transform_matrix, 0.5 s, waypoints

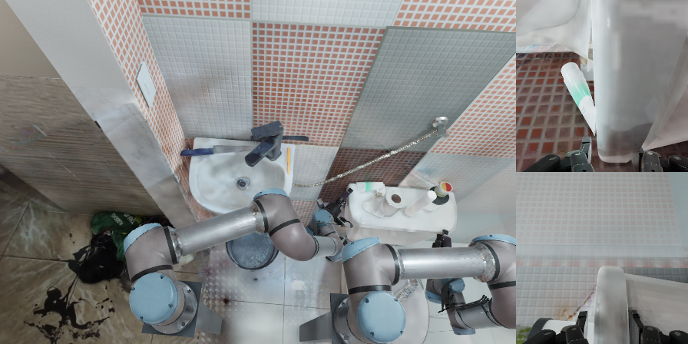R 443 -828 -338, 95 -30 0, 0 0 -100, 48. L 617 -393 -319, 77 -64 -3, 0 4 -100, 44. Camera -85 19 1069, 49 3 -87, 8 -100 0
right matrix: -0.305 0.002 0.952 0.443 -0.952 0.001 -0.305 -0.828 -0.002 -1.000 0.001 -0.338; gripper: 0.048
left matrix: -0.642 -0.001 0.766 0.617 -0.766 0.041 -0.642 -0.393 -0.031 -0.999 -0.027 -0.319; gripper: 0.044

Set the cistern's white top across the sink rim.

right matrix: -0.306 0.002 0.952 0.443 -0.952 0.002 -0.306 -0.828 -0.003 -1.000 0.001 -0.338
left matrix: -0.644 0.002 0.765 0.615 -0.764 0.039 -0.644 -0.402 -0.031 -0.999 -0.024 -0.316
